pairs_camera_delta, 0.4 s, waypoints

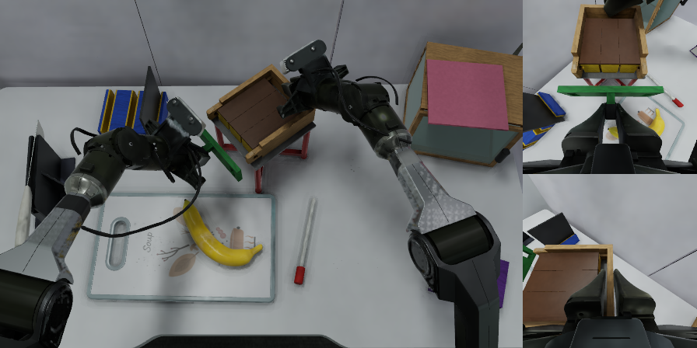R 57 -167 962, -46 -25 85, 78 -57 25, 12. L -112 -33 923, 46 0 89, 63 70 -33, 16. Camera 999, -2 -41 -91

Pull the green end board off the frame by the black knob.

R: position x=+2 y=+0 z=+3 grip=+13 | L: position x=+0 y=+0 z=+0 grip=-16
